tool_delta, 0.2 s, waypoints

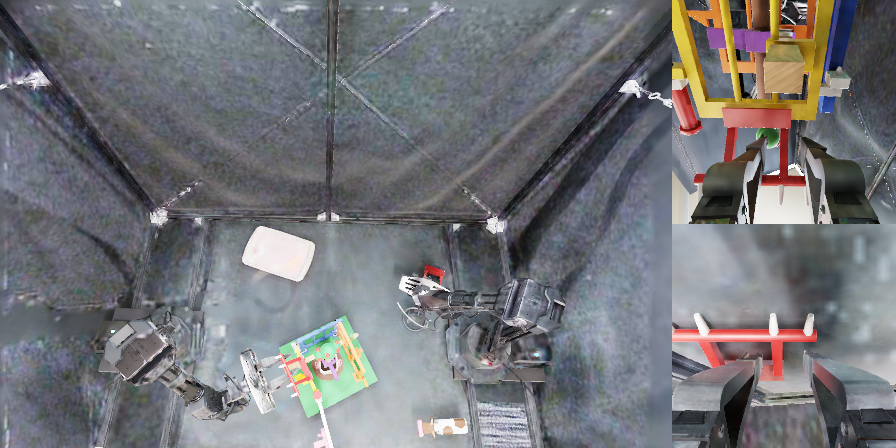R 321 1230 410, 18 81 55, -95 -1 32, 31. L -84 1045 121, 86 -26 44, -45 2 89, 30. Camera 1249, 3 90 44, 100 -3 0

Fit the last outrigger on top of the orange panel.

R501497501501500500501 L500500500500500500501
